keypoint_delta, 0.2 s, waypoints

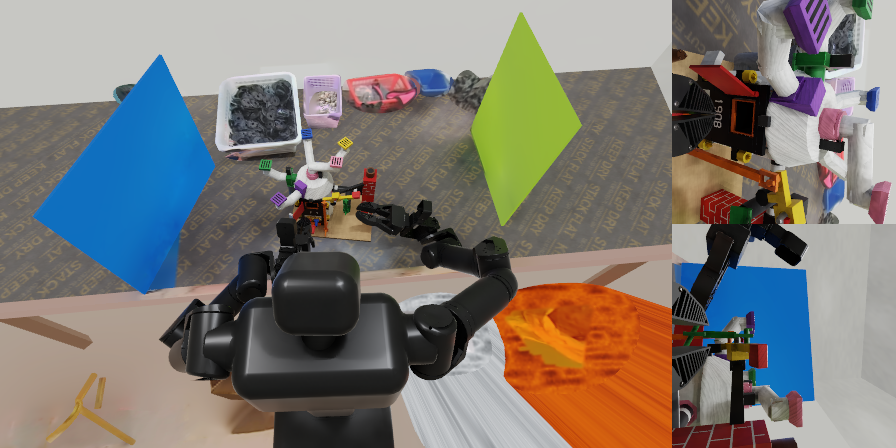R 65 1001 610, -94 -32 9, 10 1 100, 17. L -108 1027 583, 16 42 89, 99 -10 -13, 0. Camera 1178, -1 87 49, 100 1 0

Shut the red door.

R500500500500500496500500504 L473507487513497498513501499
